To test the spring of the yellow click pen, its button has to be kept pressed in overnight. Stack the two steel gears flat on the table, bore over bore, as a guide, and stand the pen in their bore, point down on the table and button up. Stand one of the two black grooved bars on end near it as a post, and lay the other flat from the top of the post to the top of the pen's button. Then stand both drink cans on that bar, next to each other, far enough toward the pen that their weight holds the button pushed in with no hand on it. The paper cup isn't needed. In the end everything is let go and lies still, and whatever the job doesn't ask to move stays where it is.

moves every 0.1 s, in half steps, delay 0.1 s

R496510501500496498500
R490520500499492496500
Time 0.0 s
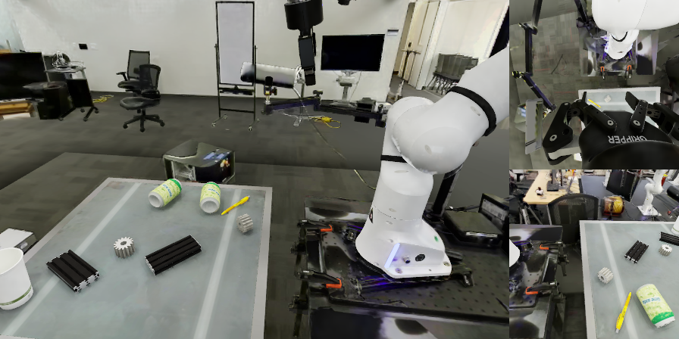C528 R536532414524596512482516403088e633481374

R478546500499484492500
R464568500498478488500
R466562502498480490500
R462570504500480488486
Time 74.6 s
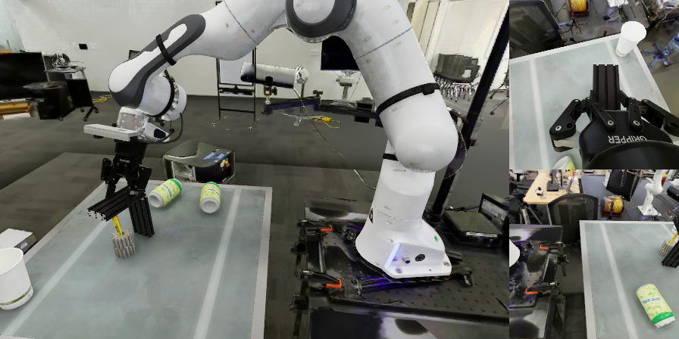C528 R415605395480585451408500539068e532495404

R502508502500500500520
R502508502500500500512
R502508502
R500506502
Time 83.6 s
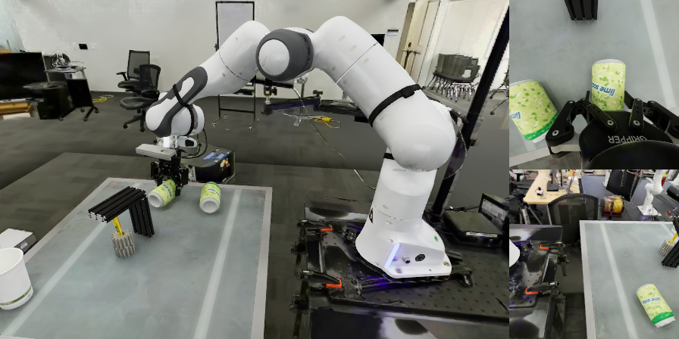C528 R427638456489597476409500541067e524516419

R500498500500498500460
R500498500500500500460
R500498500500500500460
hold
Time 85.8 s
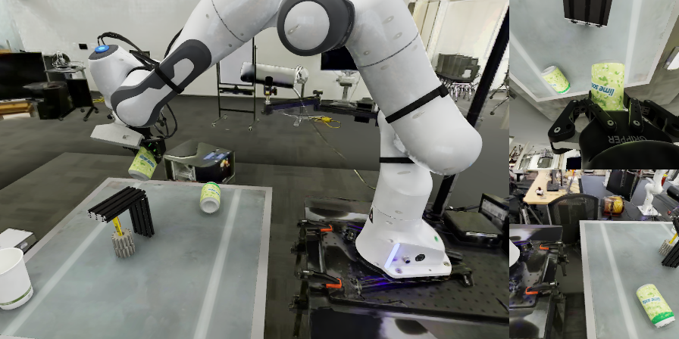C528 R421595441503591540404493525067e528496385

R517386444557500488490
R508388442557500488490
R502390441559498490490
R496392438559498490490
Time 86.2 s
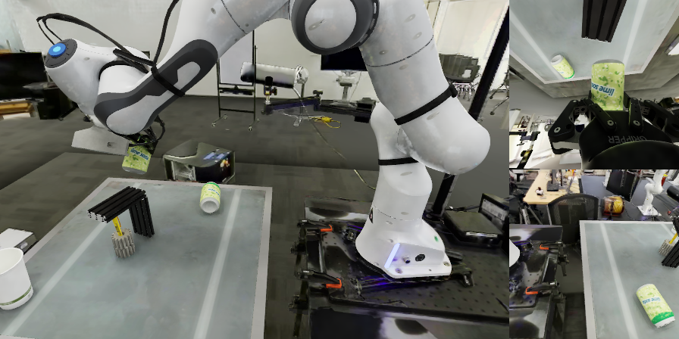C528 R422582429508577563402494520067e530494374

R491396437561498492490
R485410438559498492490
R479420439558498492490
R480436455548498494490
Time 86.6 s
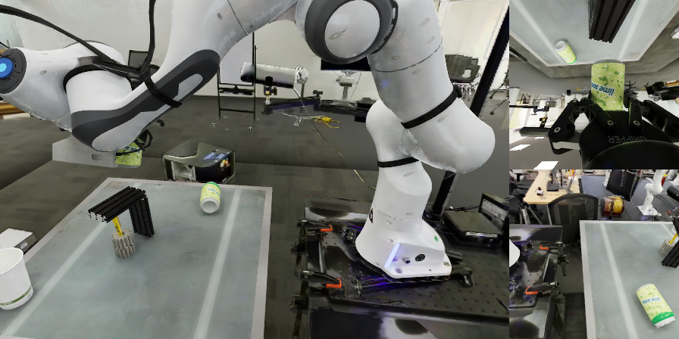C528 R421570416509559580401495515067e530497364

R478472465548498496490
R480500475546498496490
R484506491538500498490
R486516500530500499490
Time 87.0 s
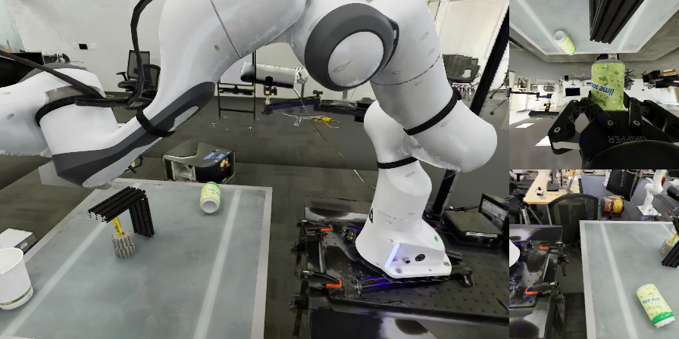C528 R420571408509543590401497512067e527504357

R488514510525500502490
R491510516521502503490
R493500517519502503490
R494496515515502504490
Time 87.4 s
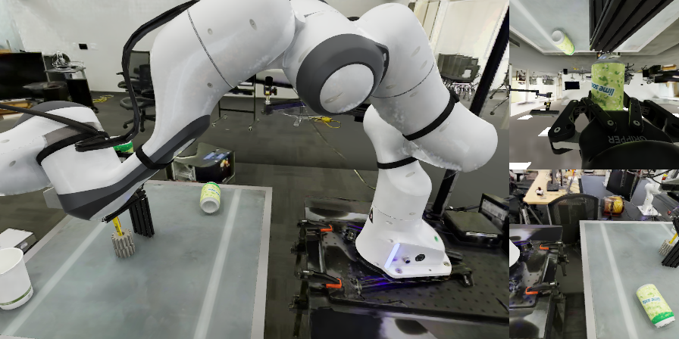C528 R419578408510538592401498511067e524510354

R494492513513500504490
R494490513511500504490
R494490511511500504490
R494490511511500504490
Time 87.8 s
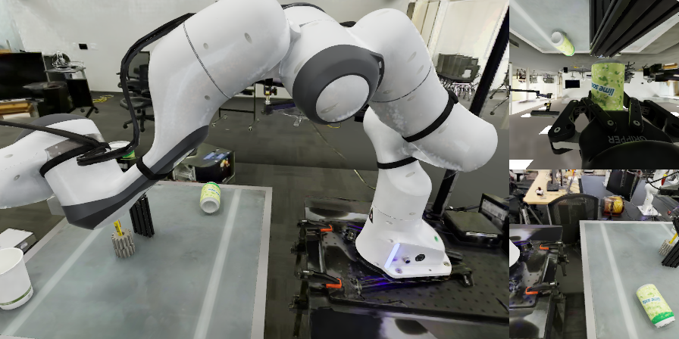C528 R419581408510536593401498512067e523512353

R492492512509500505490
R491494510509500505490
R491490510509500505490
R491486510507500505490
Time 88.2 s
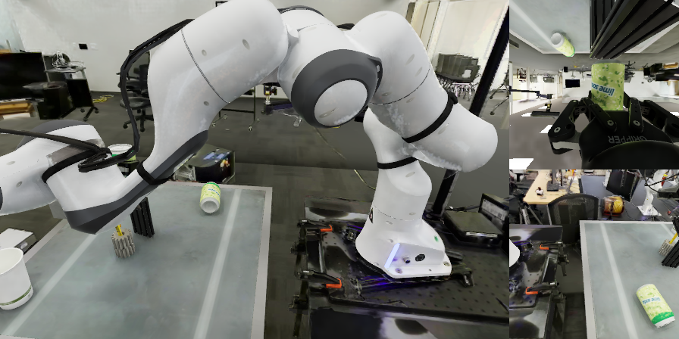C528 R420583408510535593401498512067e523513353

R491482510507500505490
R491480510507500505490
R492478512507500505490
R494480511507500505490
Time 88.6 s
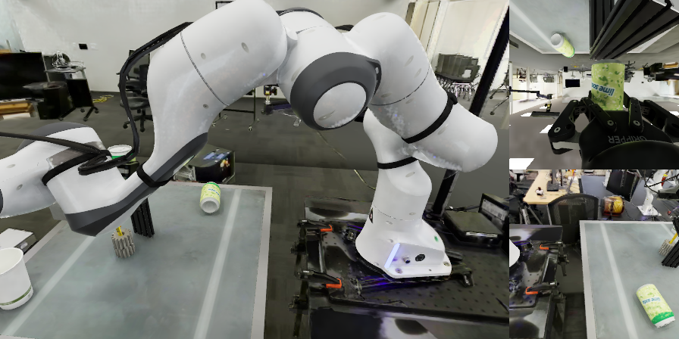C528 R419583408510535593401498512067e522514353

R494482511507500505490
R498486511
R501490508
R503496504
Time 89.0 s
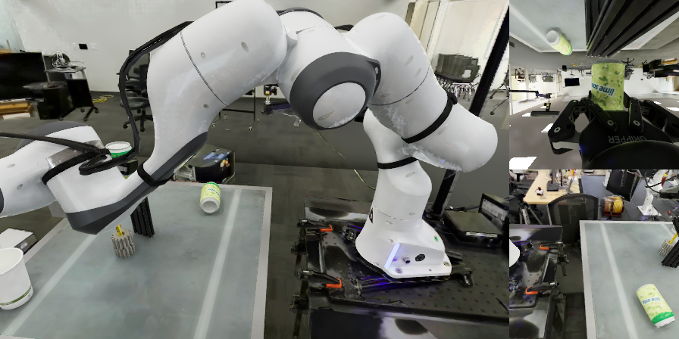C528 R418581410509532594401495511067e522514353

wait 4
R501508496500500498490
R503516495501500496490
R506524497
R506530499503500493490
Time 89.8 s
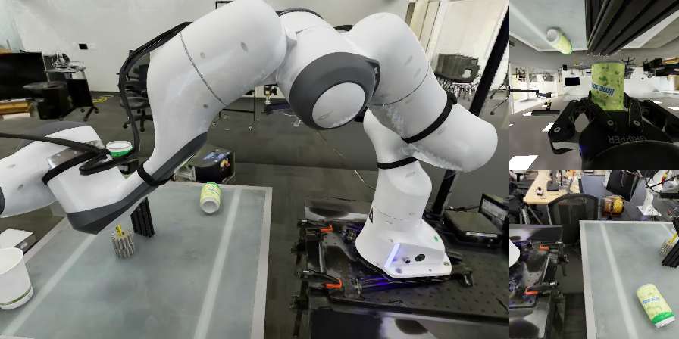C528 R419581410510532594401496512067e522514353

R506530501503500493490
R505528503503500493490
R502524502
R502518502
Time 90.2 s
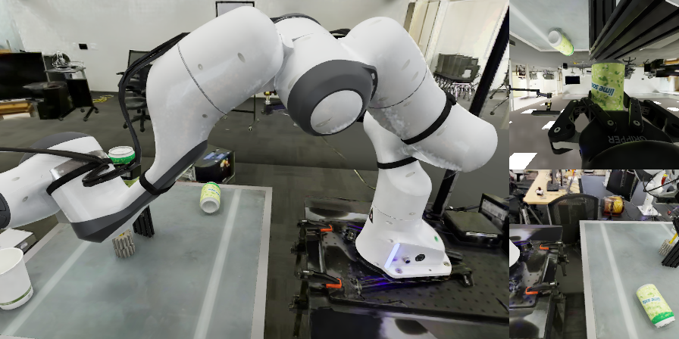C528 R420585410511530595401498512067e521516353

R500514502
R500510500
R500508500
R500506500
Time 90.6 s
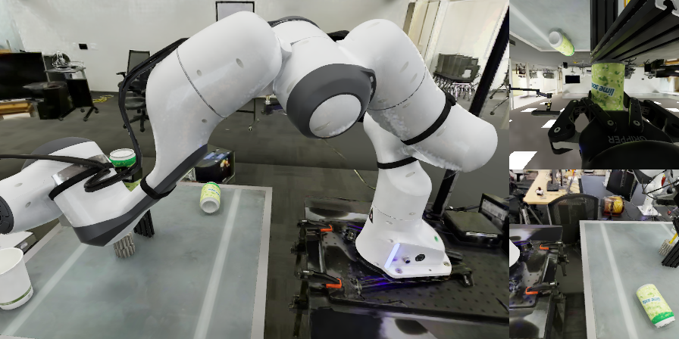C528 R420586410511530595401499512067e521517353

R500506500500500498522
R500506500500500498522
R500506500500500498522
R500510500500500498515
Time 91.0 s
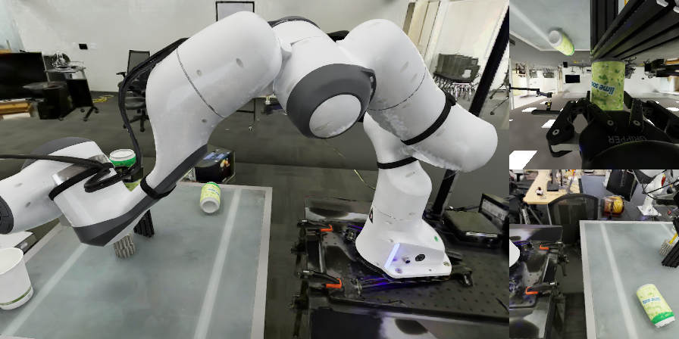C528 R420586410511529595401499512082e521517353

R500512500498500498506
R500512500
R500512500
R500508500
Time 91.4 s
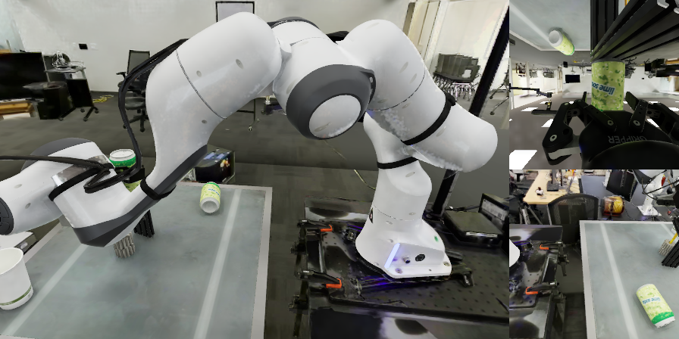C528 R420586410511529595401499512088e521517353

R498506500
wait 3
R503498491
R505492483
R505482469
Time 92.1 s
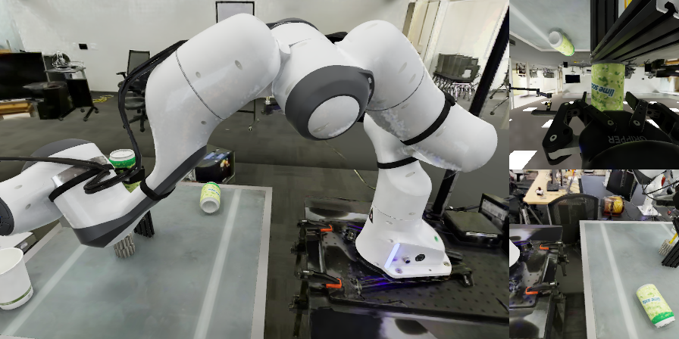C528 R420587410511529595401499512088e521517353

R507470456
R506456442
R507448432
R508452438
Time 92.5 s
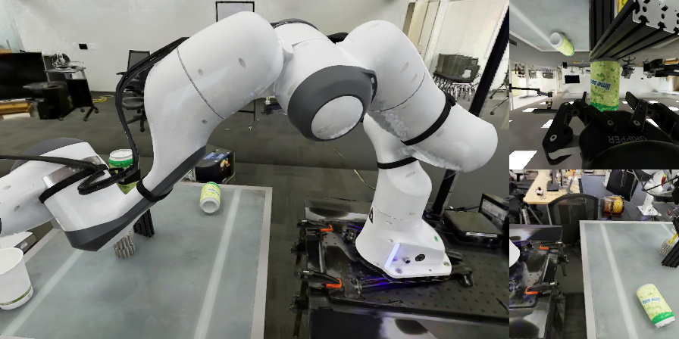C528 R419583404510530595401498511088e521517351

R508458450
R516448463491500497500
R523432470485500496500
R543430501475498496500
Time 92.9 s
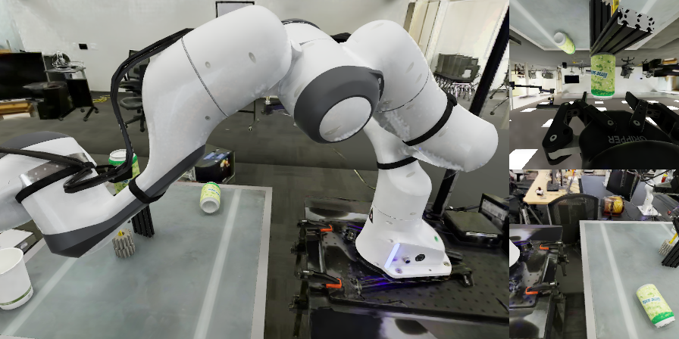C528 R418577397509531595401498510088e523515350

R562432528467498497500
R577446550463496496500
R586468566459494497500
R594488573457492497500
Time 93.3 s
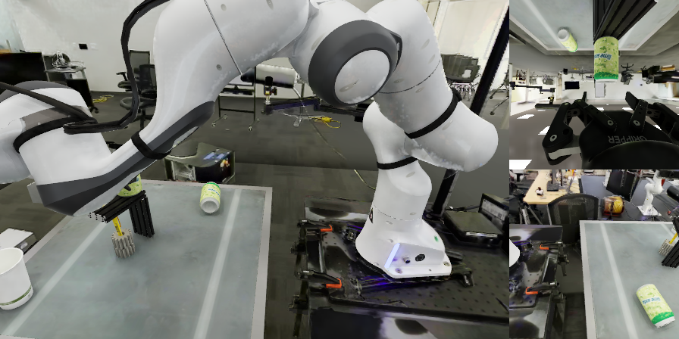C528 R421567401509541591401499511088e528504354

R596502575455492498500
R600516572455490498500
R601524568455490498500
R600528564457490497500
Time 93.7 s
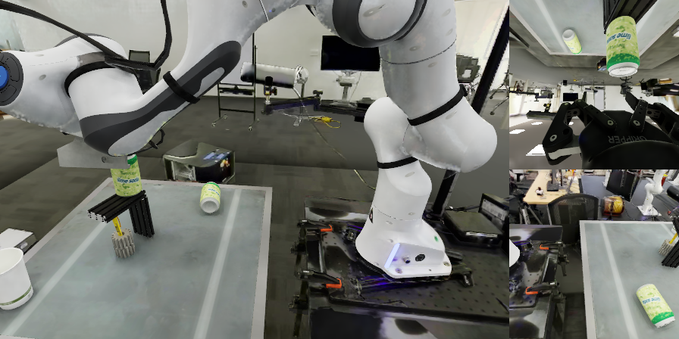C528 R431565415507558581400501508088e539488365

R599536560457490497500
R597542559455490499500
R593546557457490499500
R593552555457490499500
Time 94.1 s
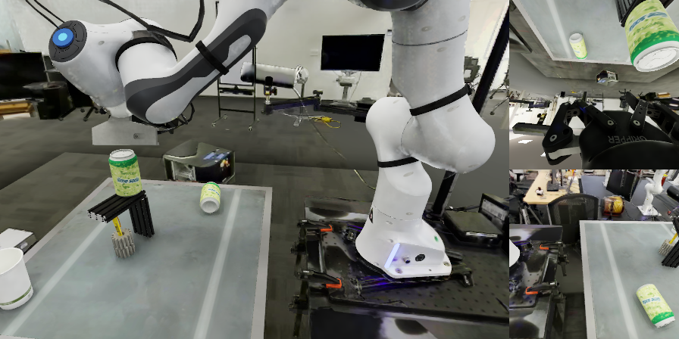C528 R440568427505572569400502505088e548479375

R590558552457490499500
R587562546458492501500
R582570543458492501500
R580574539458492501500
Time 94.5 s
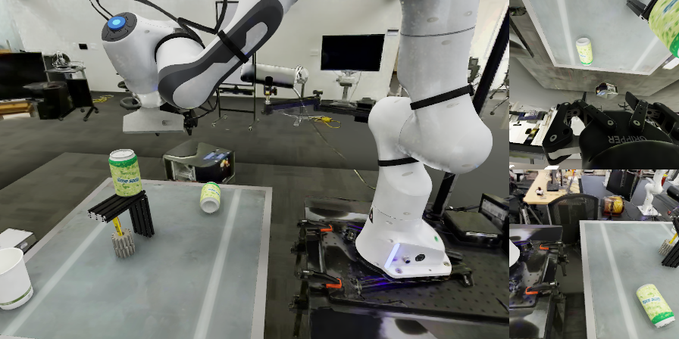C528 R448574436504582557400503502088e555475381

R575576536458492501500
R570582533460492501500
R566584527460492501500
R563586524460492503500
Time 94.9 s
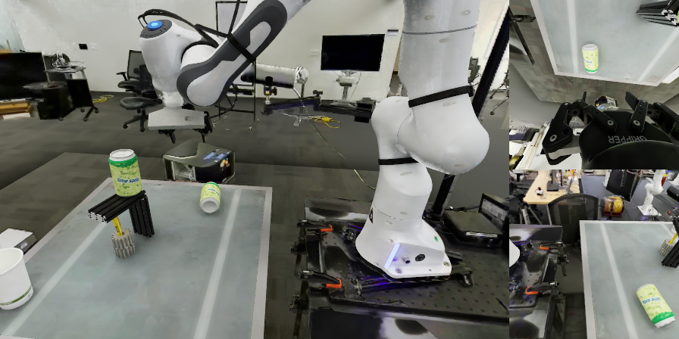C528 R455585444502591540400503499088e557474386

R556592521462492502500
R550598522464494502500
R544602521464494500500
R532578511476496500500
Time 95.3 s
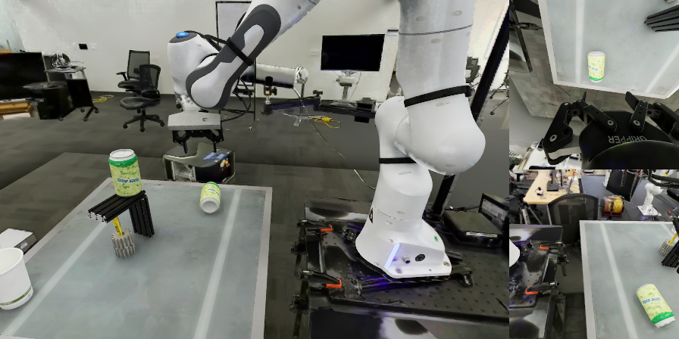C528 R463598449501598520400501495088e555476390

R523572504478496500500
R518566497480496501500
R515562493478496502500
R514554500482498501500
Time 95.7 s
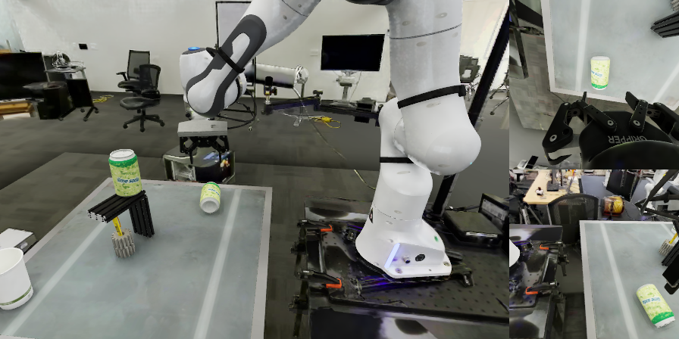C528 R465607450500600508400501493088e550478393

R511546502486498500500
R509540503490500500500
R506536499492500501500
R506532497
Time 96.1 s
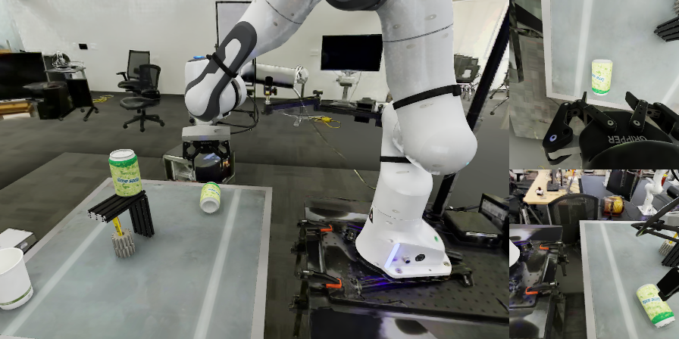C528 R466613451500600502400500492088e547481395

R506530497496500501500
R508524499
R508522499
R508524499
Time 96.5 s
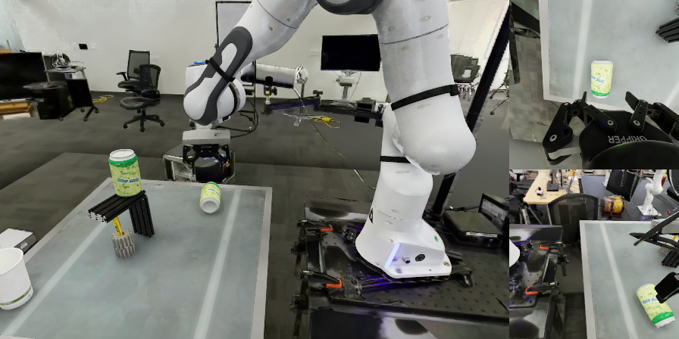C528 R465616450500600501400500491088e545482395

R508520499
R510516500
R510512500
R510508500
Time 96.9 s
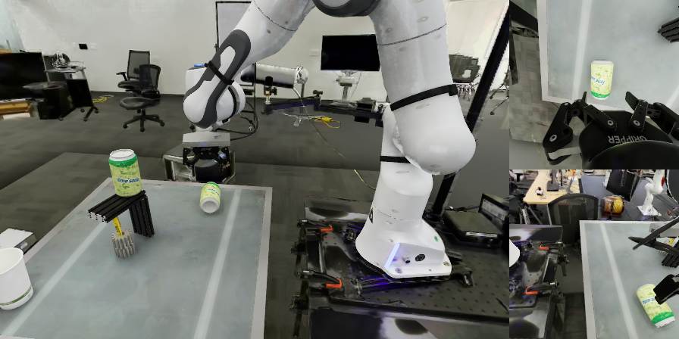C528 R465617450500600501400500491088e544483396

R510508498
R510508498
R510508498
R510506498
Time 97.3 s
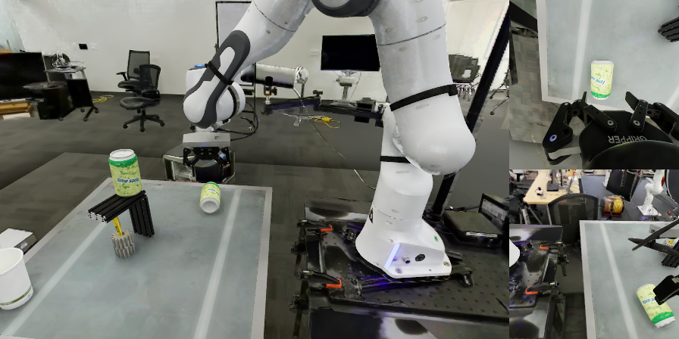C528 R465618451500600501400500491088e544483396

R510504498
R508502497
R506498497
R504496497
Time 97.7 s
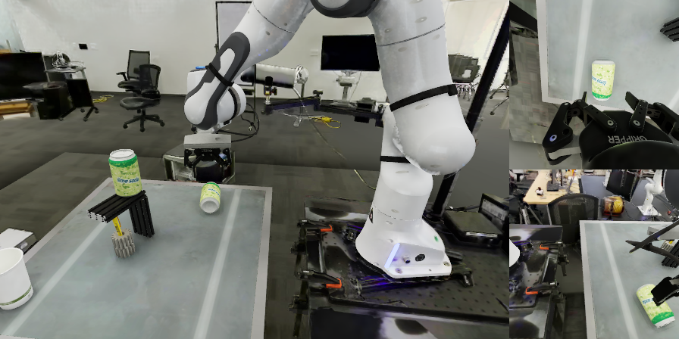C528 R466619451500600501400500492088e544483396

R502496498
R502494498
R502494498
R502494498
R502496498
R502496498
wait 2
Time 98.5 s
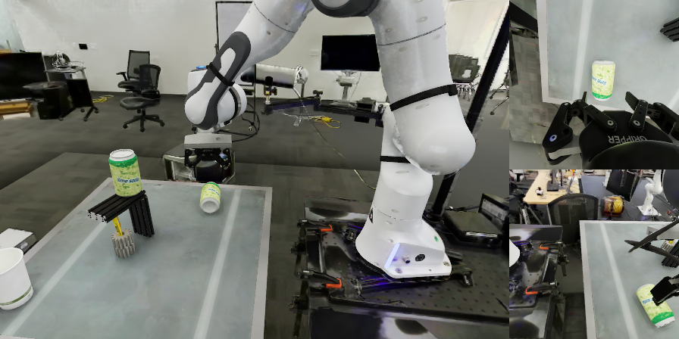C528 R466618450499600500400499492088e544483396

hold
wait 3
R500524500
R498548500
R496576501
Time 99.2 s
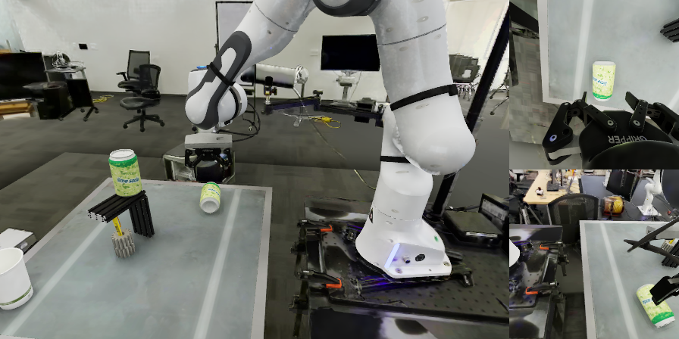C528 R467619450499600500400499492088e543483396

R492598503
R490602504
R489598506
R488576510
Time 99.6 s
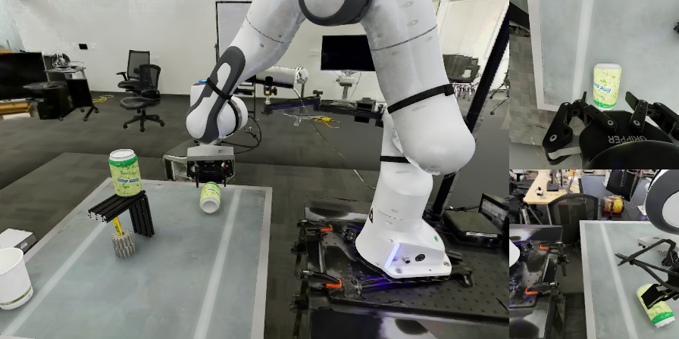C528 R468631449500600501400500491088e538487396

R486556511
R482536511
R480524512
R479518510
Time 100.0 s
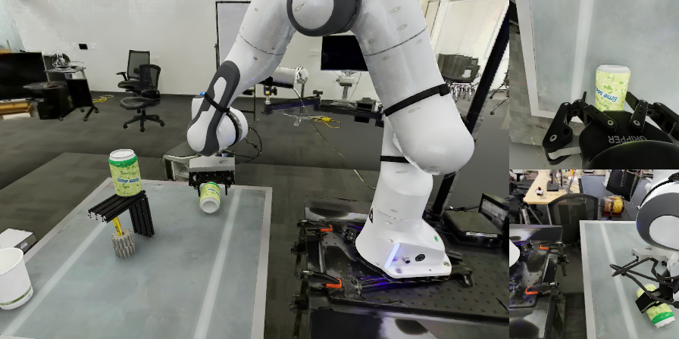C528 R468636449500600501400500491088e535490397

R481516509
R483516509
R483518509
R487516508
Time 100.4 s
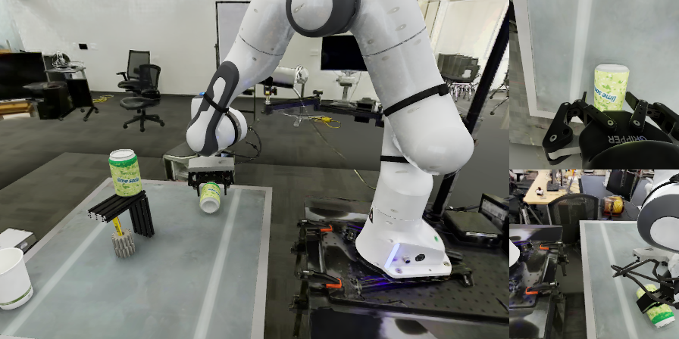C528 R467637450500600501400500492088e534491398

R491514506
R494508503498500500460
R496502501498500500460
R500498498500500500460
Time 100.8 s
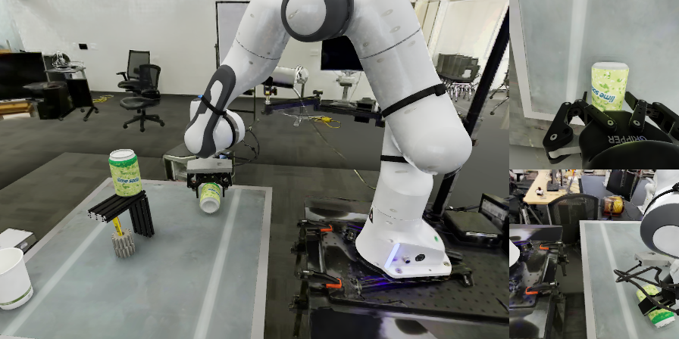C528 R466639451500600500400500492077e533493399

R502496498500500500460
R504496497500500498460
R504496497500500498460
R504496497500500498460
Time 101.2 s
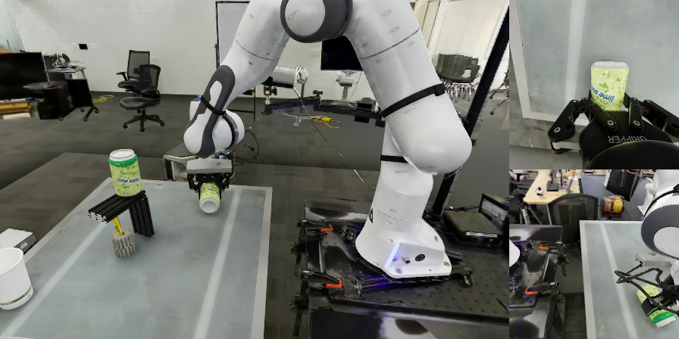C528 R466639451499600500400499492067e533493400

R504496497
R504496497
R504496497
R504496497
R504484497
R504472497
R501436496506500501490
R497402496514500502490
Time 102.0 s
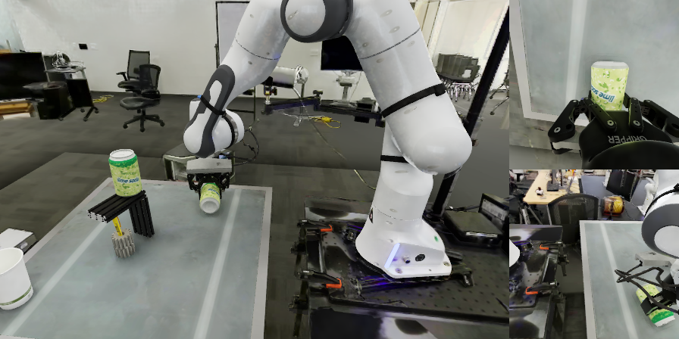C528 R466638450500600500400500491067e534491398

R492362489525502504490
R492336477534502506490
R492326463538504508490
R492326453538504510490
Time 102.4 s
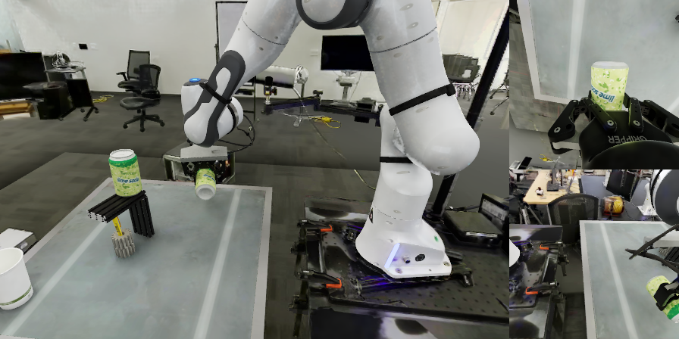C528 R462618451499599517401501489067e541484391

R491332449539504512490
R489336449537504512490
R483340448537504512490
R477340449537504512490
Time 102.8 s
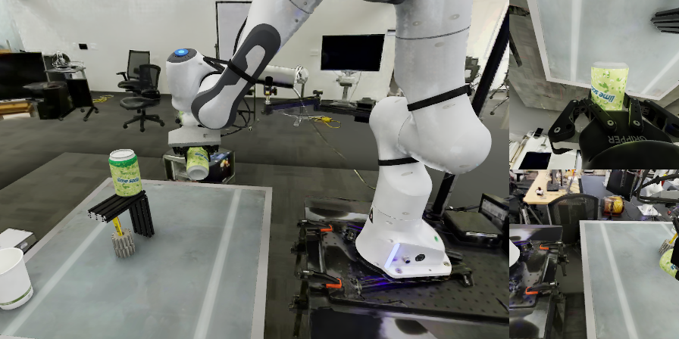C528 R459598446497593536401501489067e553476385

R469342448539502514490
R459340448541502513490
R450340446541502513490
R443342441543502513490
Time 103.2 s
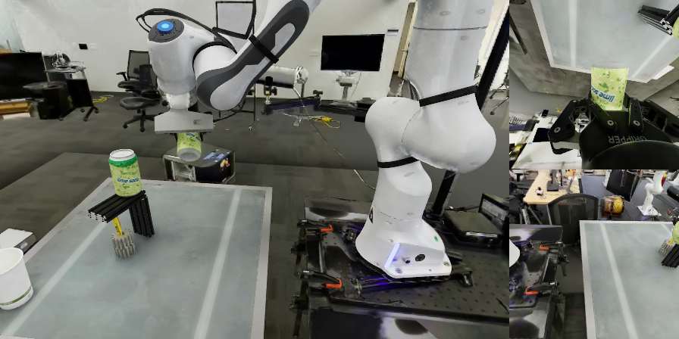C528 R454574438494582556401500490067e565471384

R434348434543500513490
R427354429545500513490
R420362422545498513490
R413368419547498512490
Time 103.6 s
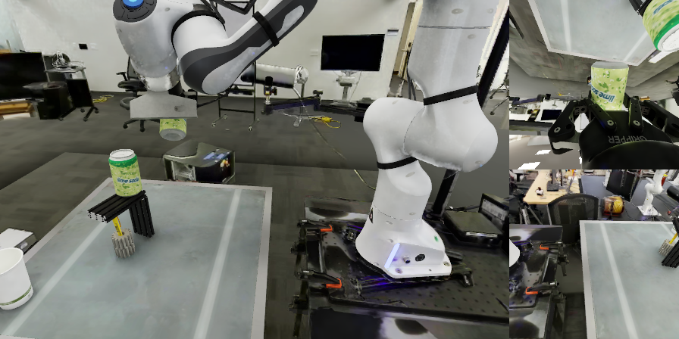C528 R448555429491571570401498489067e567471382

R402382413548500510490
R393394407548500510490
R393420409544500509490
R396442412540500509490
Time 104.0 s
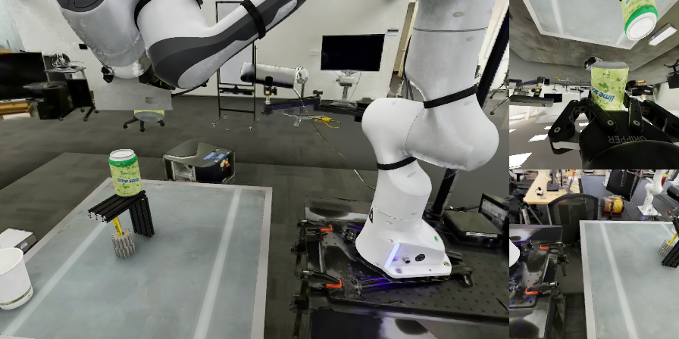C528 R436537415488552584401497488067e560474373

R401456419538500508490
R421468442530500507490
R423480442528500507490
R422488436528498507490
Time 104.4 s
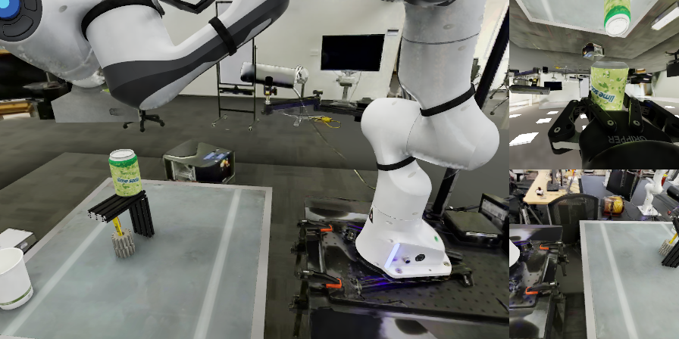C528 R427533405488540591401497488067e550481363

R417492427532498507490
R428496435527498506490
R428514433528498507490
R426528435530498507490
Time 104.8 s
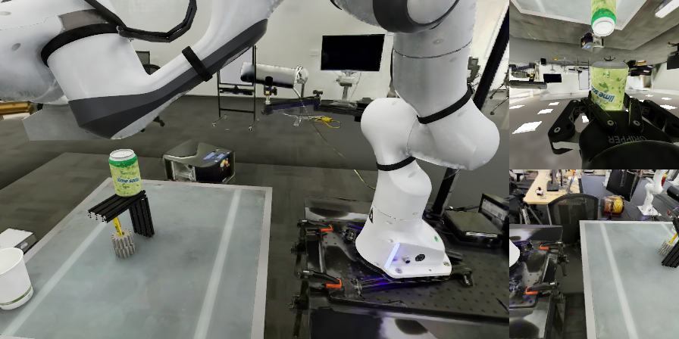C528 R419534397487529595401497488067e542489356

R424538432532498507490
R436532444525498506490
R443548453525496506490
R453560461523496506490
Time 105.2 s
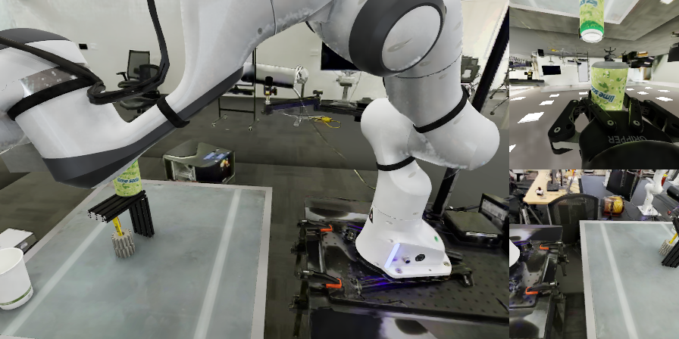C528 R413540390487518598401497487067e535499349

R458572467525496506490
R465558473519498507490
R470564479517496505490
R475572484513496504490
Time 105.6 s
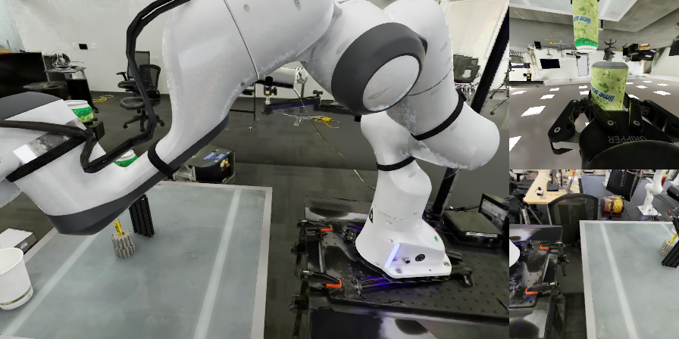C528 R410550387487510599401496487067e530507346

R478580490511496504490
R480566491509496505490
R480568491507496503490
R480564491505496503490
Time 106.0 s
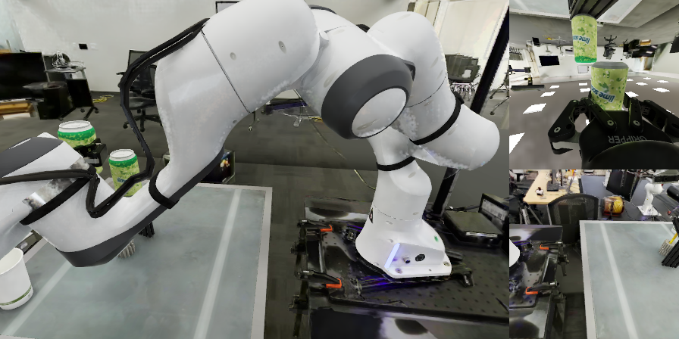C528 R410561387487505599401496487067e527515343

R483562493
R483554495
R483550495
R481544497
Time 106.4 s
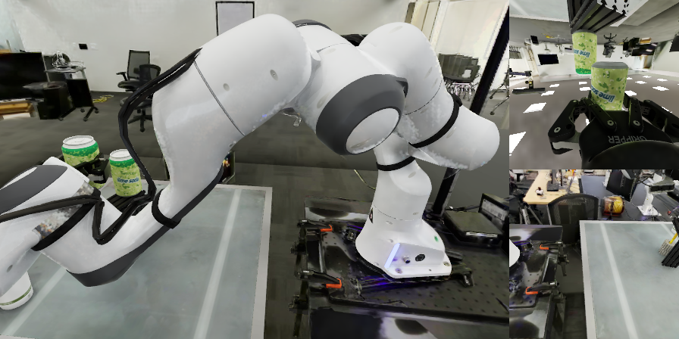C528 R410569386486502599401496486067e526519342

R481540497
R483536497
R483536497
R485532496
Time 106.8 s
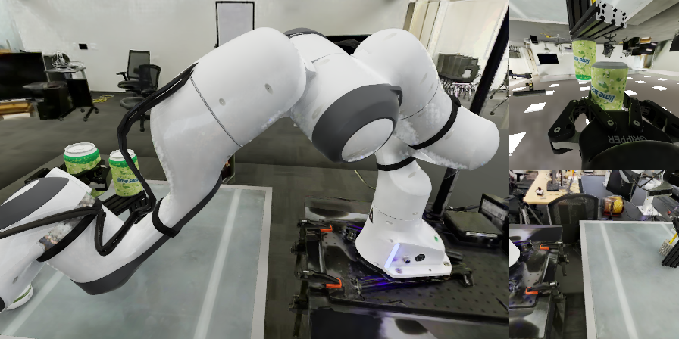C528 R409572386486502599401496486067e525521342

R485532496
R485534496
R485530496
R485526496
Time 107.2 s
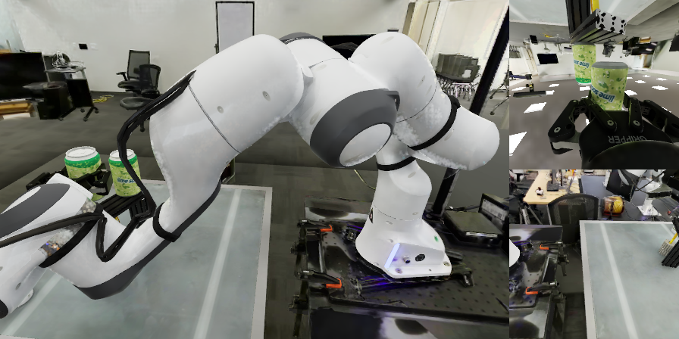C528 R409574386486502599401496486067e524522342

R487522496
R487520498
R487518498
R487518498
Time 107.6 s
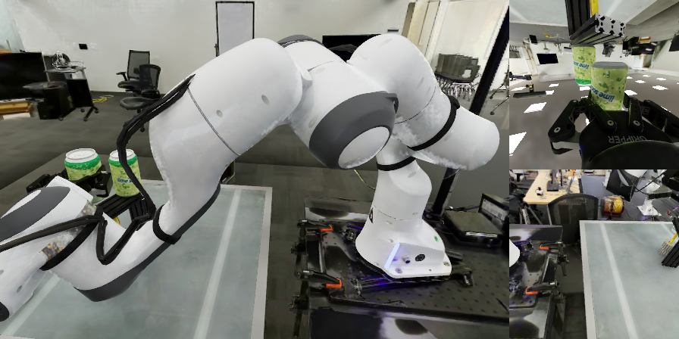C528 R409575386486502599401496486067e524523342

R489516498
R491514497
R494508499
R496504499
